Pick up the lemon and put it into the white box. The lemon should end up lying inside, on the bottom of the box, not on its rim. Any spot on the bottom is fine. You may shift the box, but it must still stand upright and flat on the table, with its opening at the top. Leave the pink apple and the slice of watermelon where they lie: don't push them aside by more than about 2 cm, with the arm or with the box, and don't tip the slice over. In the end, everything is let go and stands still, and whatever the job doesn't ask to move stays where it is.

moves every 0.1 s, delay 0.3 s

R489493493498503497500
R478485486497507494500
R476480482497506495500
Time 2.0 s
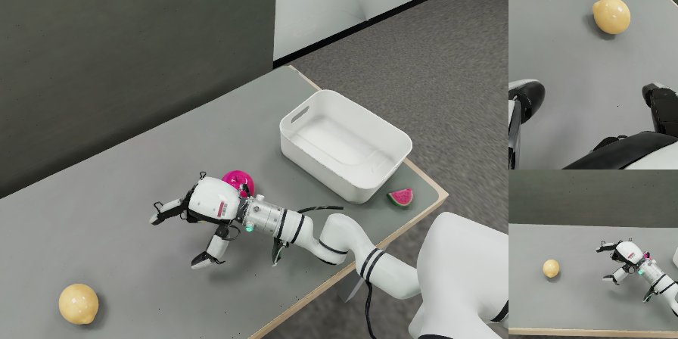C555 R464671328429562466432453556094e576649289

R474483481495508494500
R471488482494511491500
R480489485496507495500
R482494485496506495500
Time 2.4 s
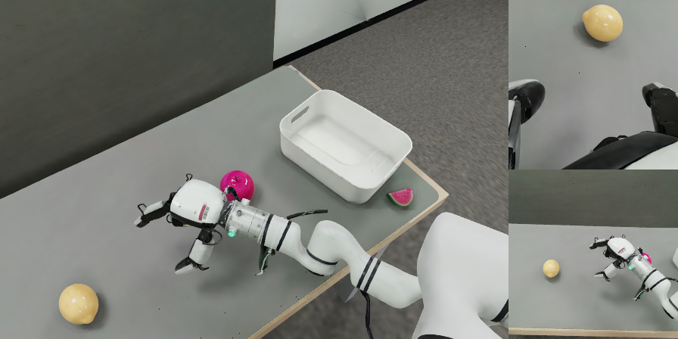C555 R456667324432567470434461564094e575649287

R478500486495510491500
R472500479494511490500
R472503478493511490500
R475508480493511490500
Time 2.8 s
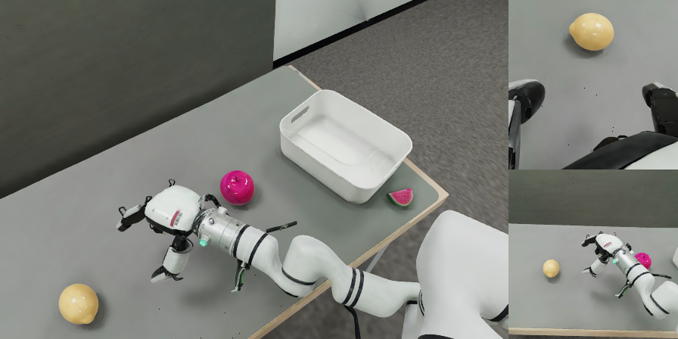C555 R448665319435572474439472574094e567650286

R478511483494510491500
R483510486495507493500
R487510488495505495500
R490508492497505496500
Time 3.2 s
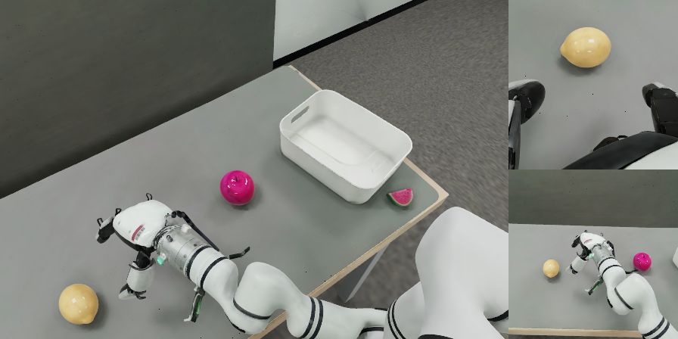C555 R437666313442578478449486585094e548650277

R491508494497504496500
R493507494497503497500
R494505496498503498500
R495505496499502498500
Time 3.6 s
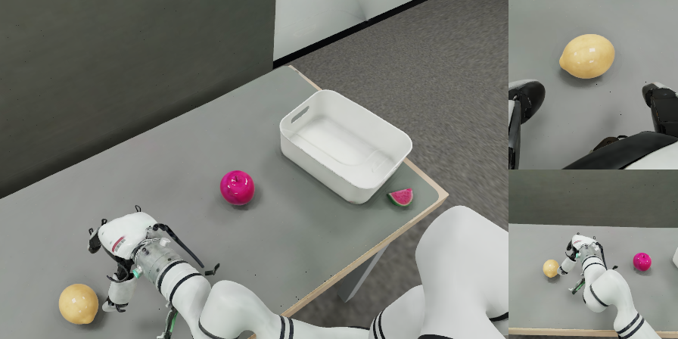C555 R432669309446581479455493589094e538647270

R494505496499502498500e491497505
R495505496498503498500e490497507
R497503498
R499501499
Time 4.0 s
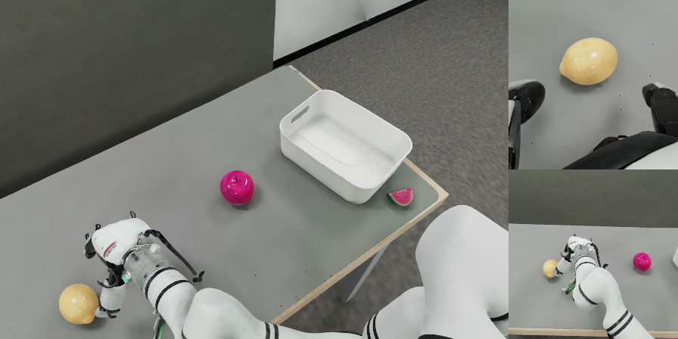C555 R430671307447582479458497591094e534645268

hold
hold
hold
R491507495499504500500
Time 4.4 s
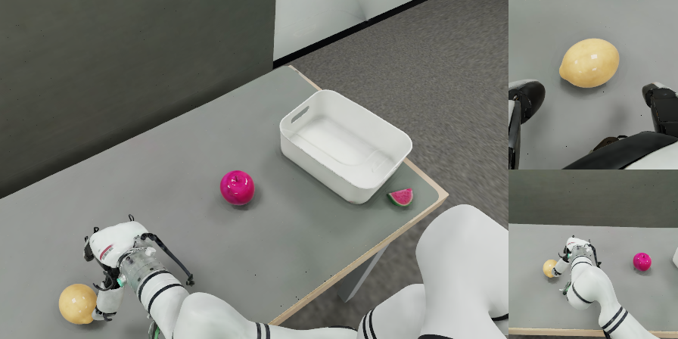C555 R429672307449583479460499592094e531644269

R483515490498508499500
R483522484498507497500
R488522487498506497500
R492520491499506497500e482489506
R497512495499503498500e488494509
R498509498
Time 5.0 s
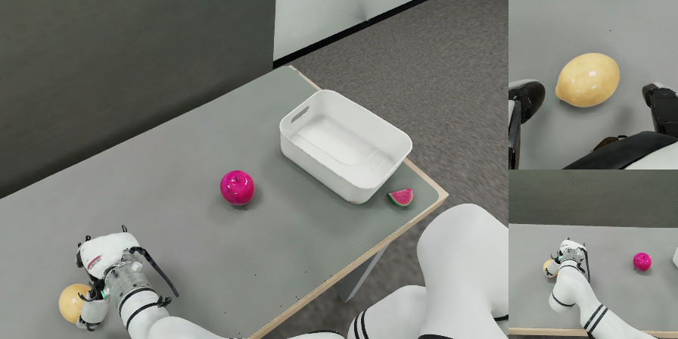C555 R423677304446582482469500595094e525640267

R497508499501501499500
R496508497
R496508496
R496507498
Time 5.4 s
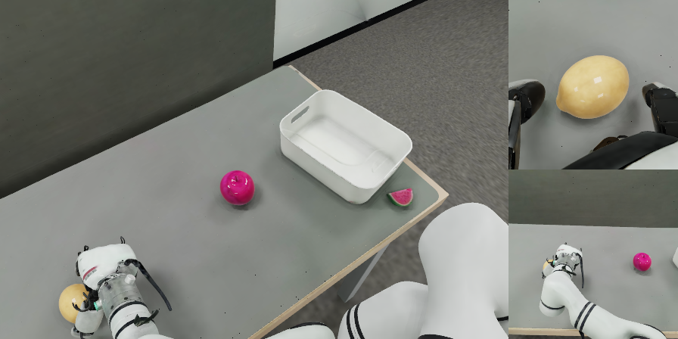C555 R420681302446583483474502596094e521638269

R496507497e493495508
R496507497e492495508
R499504501
R500502501
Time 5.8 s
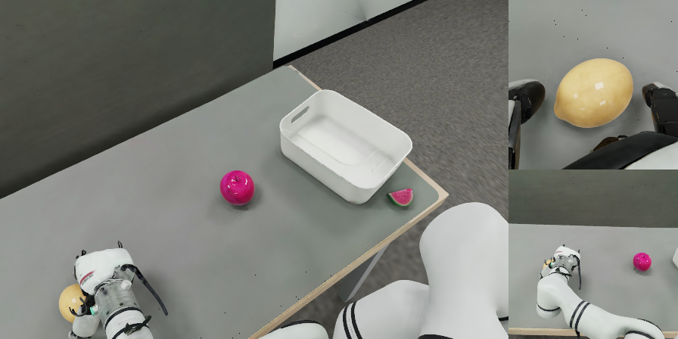C555 R419684300446583483474503597094e518636270

hold
hold
hold
hold
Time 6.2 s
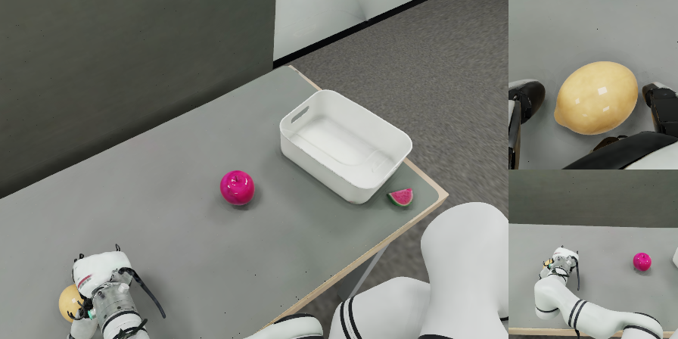C555 R418685300447583484474502596094e517635271

R500500500499501500460
R500501500500501500460
R501501500500500500460
R501501500500500499460
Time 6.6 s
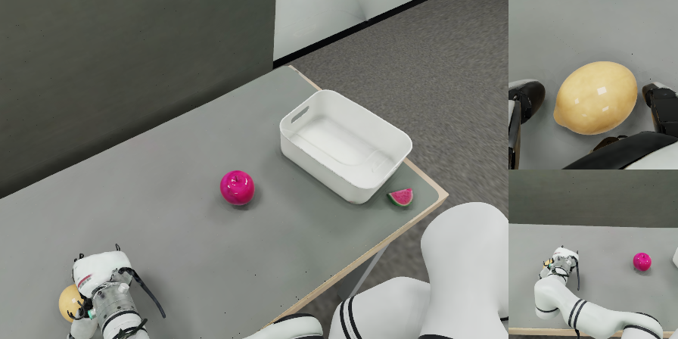C555 R418685300447583484474502597090e517635271

R501501501500500499460
R501501501500500499460
R501501501500500499460
R507488506
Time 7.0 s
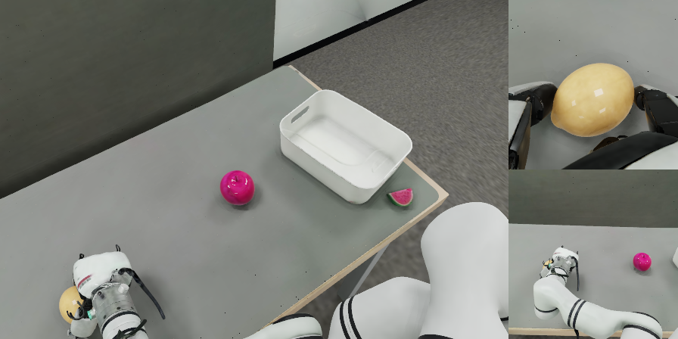C555 R418685300446583484475502597072e517634271

R513475510
R519460520500502501490
R524454524500503501490
R530454530500505501490
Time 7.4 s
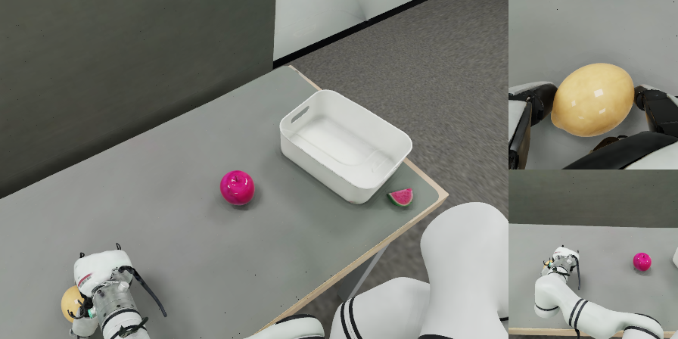C555 R420683300449584484474503596072e518636271

R533459531500505500490e507507515
R521476520500504500490e503504514
R506489509
hold
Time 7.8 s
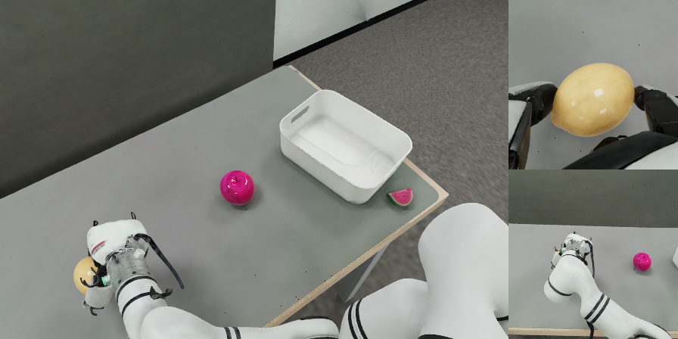C555 R430667309450585486477503597072e523640272

hold
hold
hold
R512497510
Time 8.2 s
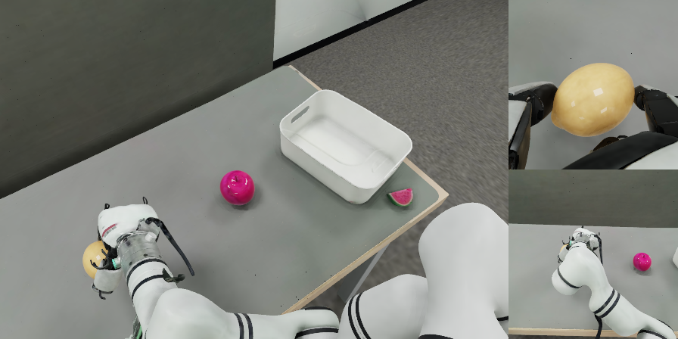C555 R433662313449585487480503598072e524641276

R523493519501501499490
R529489526500504499490
R518492517
R518492517500503500490
R524493520
R529491526501504499490
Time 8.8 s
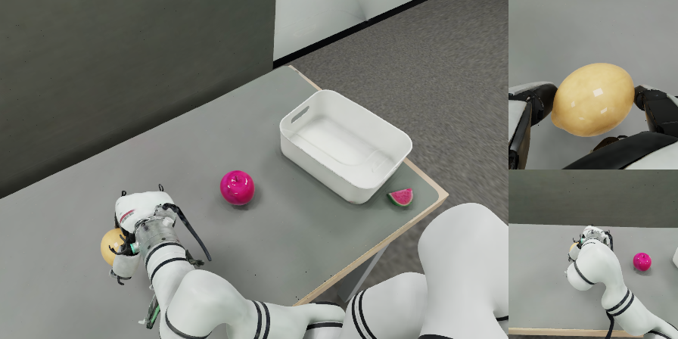C555 R441660319451586489481502598072e527643278

R519494518500503500490
R518494516500503500490
R524495520500503498490
R529493526501504498490
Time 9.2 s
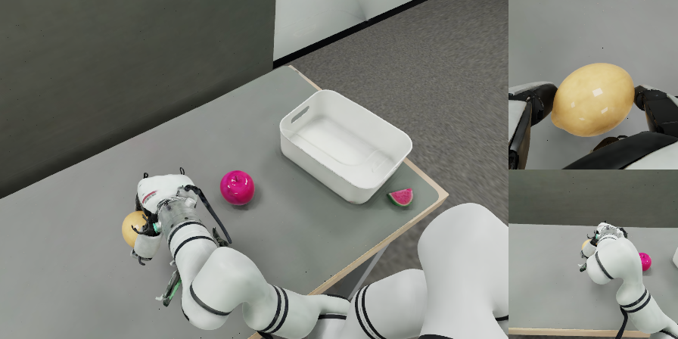C555 R450657327452587491484502599072e530644281

R519494517500503500490
R519494517500503500490
R524496520500503498490
R530494527501505498490
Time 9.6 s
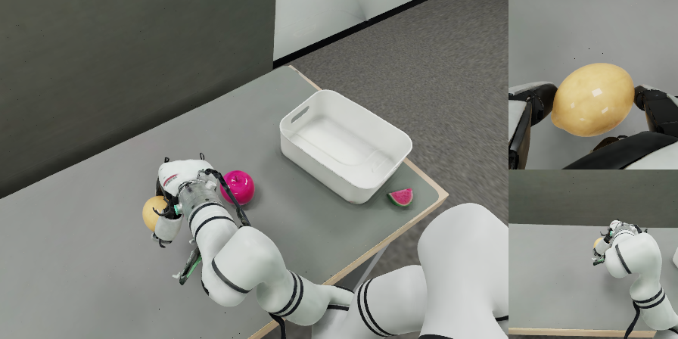C555 R459655334454588493488502599072e532645285

R519495518501504499490
R519495518501504499490
R524495520501503498490
R530494526501505498490
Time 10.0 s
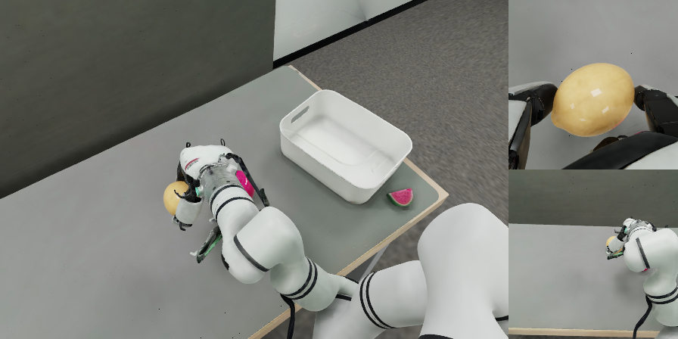C555 R468654341456590495492502600072e534646289

R519495518501504499490e503501504
R519496518501504499490e503501504
R523497520501503499490
R531496526501505498490
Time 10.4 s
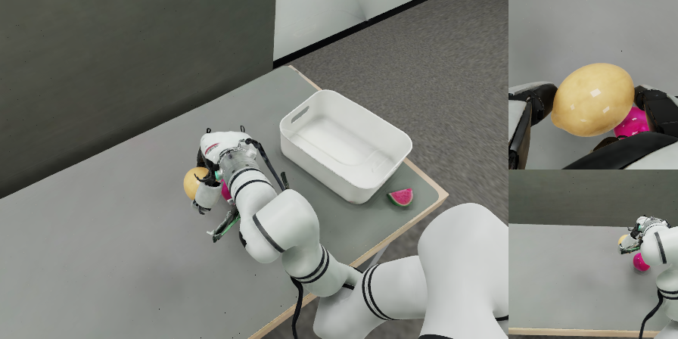C555 R477652349459591498496501600072e536646293

R521497518501504498490
R520497518501504499490
R524497521501504498490
R532497527501506497490
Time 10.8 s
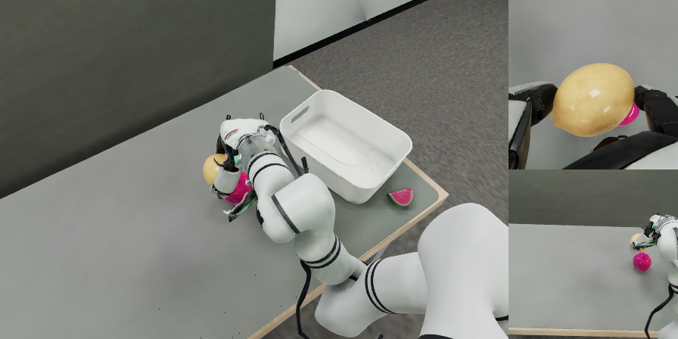C555 R486652356461592500501500600072e539646296

R520498517501503498490
R520497517501503499490
R524498520501503498490
R532498527501506497490
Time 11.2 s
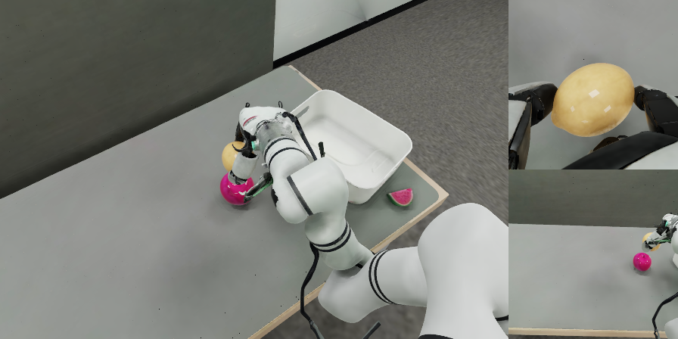C555 R495651363464593503506499600072e542646301

R521498518501504498490
R521500518501504498490
R525501521501503498490
R532500526501505497490
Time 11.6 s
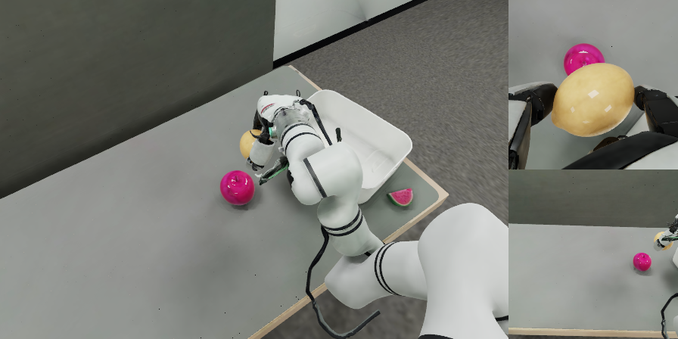C555 R503650371467594505510498599072e546645306

R522499518501504498490
R521501517501503498490
R525504520501503497490
R533503526501505497490e512499503
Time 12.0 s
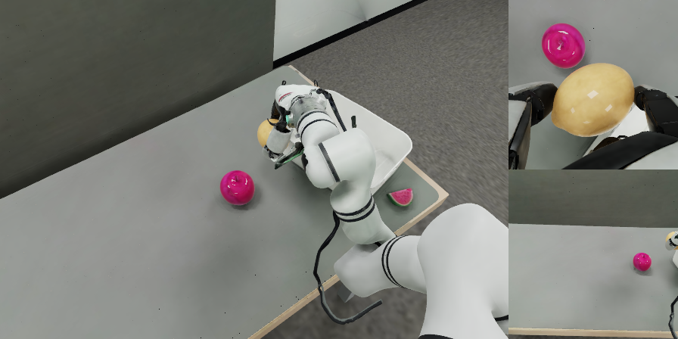C555 R512650378469595507514497599072e551644309

R521502517501503498490e504500501
R520504517501504499490
R524507520500503498490
R524506518500503498490
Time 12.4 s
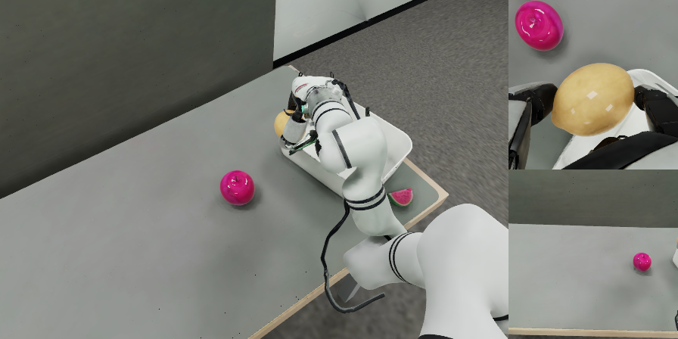C555 R522651386473596509518496598072e555644311

R524508519501503498490
R525511521501503497490
R521509516501503498490e503501497
R519512515501503499490e501503495
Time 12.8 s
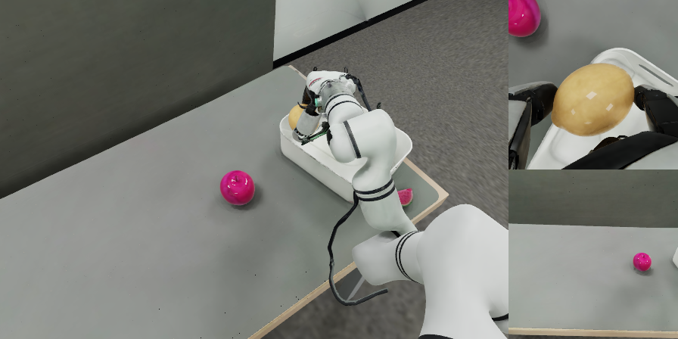C555 R529654392475596510521495598072e559644311

R520518517500503499490
R518515513
R515518513500502499490
R516524515501502499490
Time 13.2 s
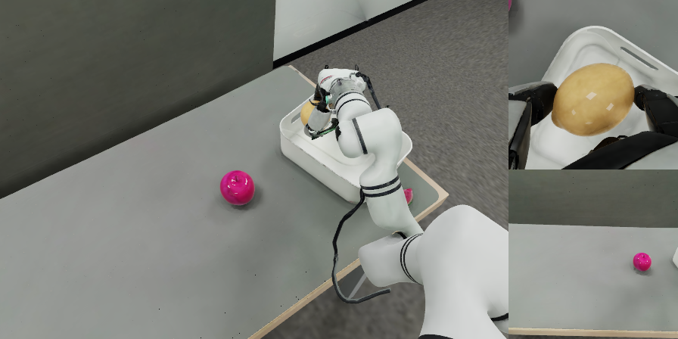C555 R538658399478597512524493597072e562644310

R514521510
R509522506
R506523506501502500490e498505490
R507526504e497505490
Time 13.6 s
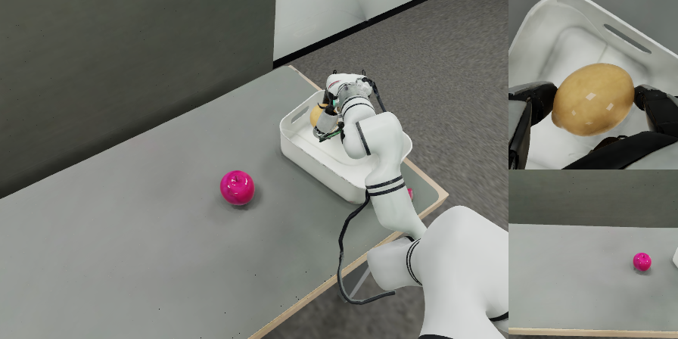C555 R544666404481597513526493596072e565645308

R503516502
R502512501
R502512500
R501514499
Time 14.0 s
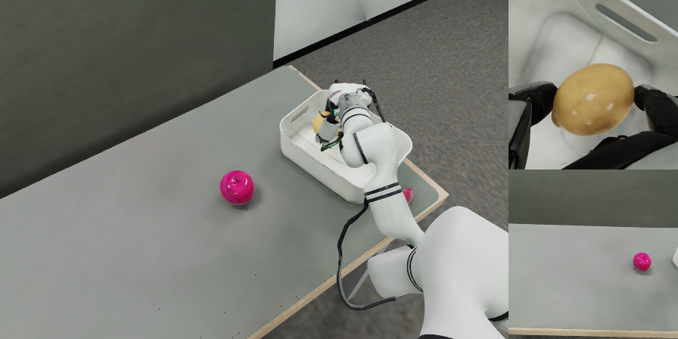C555 R546675406482597513528492596072e565646305

R501511500
R501509500
R501508500
R501508500
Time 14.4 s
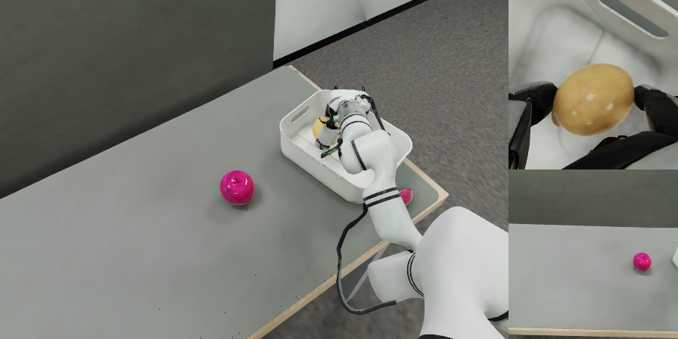C555 R547679406482597513528492596072e565647303

R501508500
R501507500
R501504500
hold
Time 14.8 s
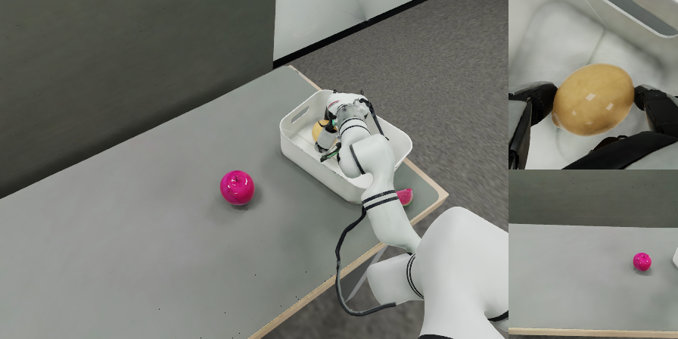C555 R547682407482597514528492596072e565647302

hold
hold
hold
hold
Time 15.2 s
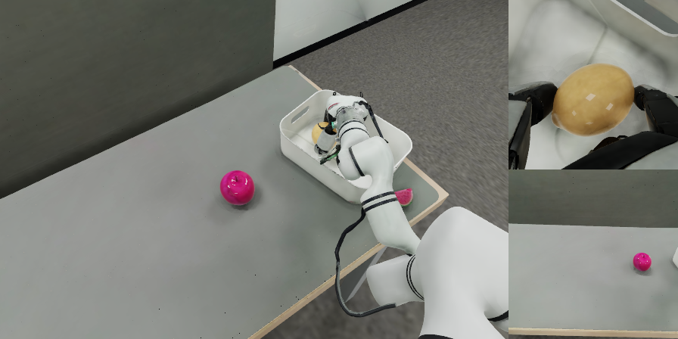C555 R547684406482597513528492596072e565648302

hold
R500500500500500500527
R500500500500500500527
R500500500500500500521
R500500500500500500512
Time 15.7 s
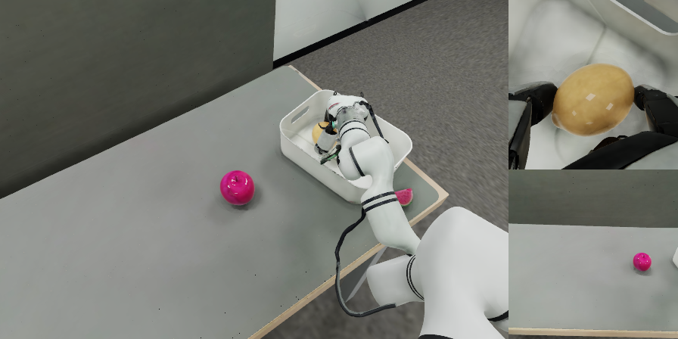C555 R547684407481597514528492596072e565648302

R500500500500500500508
R500500500500500500506
R500500500500500500505
hold
